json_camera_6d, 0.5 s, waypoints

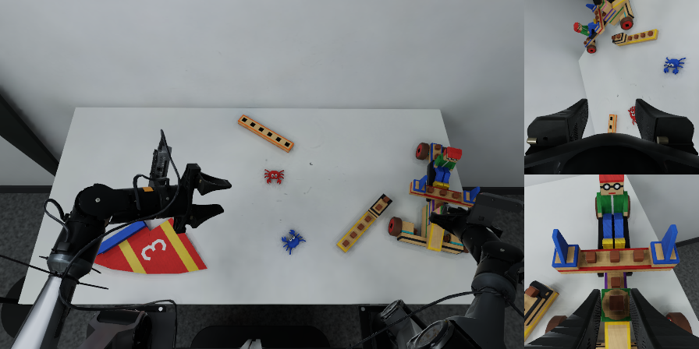R 455 87 782, 17 -32 93, 97 23 -9, 25. L -83 43 643, 80 -4 60, -29 85 45, 53. Camera 884, 1 -42 -91
{"right": {"position": [0.455, 0.087, 0.782], "rotation": [0.186, -0.919, -0.347, 0.968, 0.231, -0.094], "gripper": 0.025}, "left": {"position": [-0.083, 0.043, 0.643], "rotation": [0.521, 0.533, -0.666, -0.294, 0.845, 0.446], "gripper": 0.053}}

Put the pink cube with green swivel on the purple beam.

{"right": {"position": [0.456, 0.088, 0.788], "rotation": [0.180, -0.921, -0.345, 0.971, 0.223, -0.089], "gripper": 0.024}, "left": {"position": [-0.083, 0.043, 0.644], "rotation": [0.525, 0.534, -0.663, -0.293, 0.845, 0.448], "gripper": 0.052}}
